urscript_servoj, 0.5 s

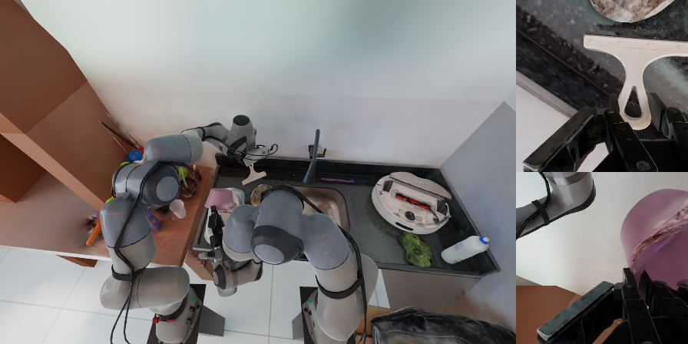R joints 51 34 27 -138 -130 63 59, 338 173 219, 90 24 36, 39 -11 -91, 9. L joints 7 31 -35 -98 28 133 -74, 654 26 175, 19 -5 -98, -53 83 -14, 35. Camera -126 -64 1058, 63 4 -78, 3 -100 -3
servoj([0.8972, 0.5954, 0.4643, -2.4148, -2.2776, 1.1054, 1.0332]) # right
rq_move(227) # right
servoj([0.1210, 0.5480, -0.6166, -1.7163, 0.4843, 2.3295, -1.2834]) # left
rq_move(153) # left

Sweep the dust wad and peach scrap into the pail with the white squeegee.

servoj([0.8818, 0.6248, 0.4681, -2.4018, -2.2814, 1.1190, 1.0306]) # right
rq_move(255) # right
rq_move(254) # left
